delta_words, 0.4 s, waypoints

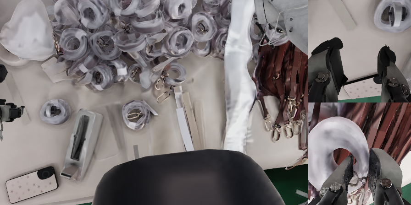R 395 842 393, 46 87 19, 88 -47 4, 17. L -396 843 142, 0 97 24, 100 1 -5, 38. Camera 1007, 0 98 19, 100 0 0

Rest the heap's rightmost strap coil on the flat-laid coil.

R left 120 up 18 near 105 tipnear 3 ccw 13 tipleft 11 close 17 L right 0 open 1
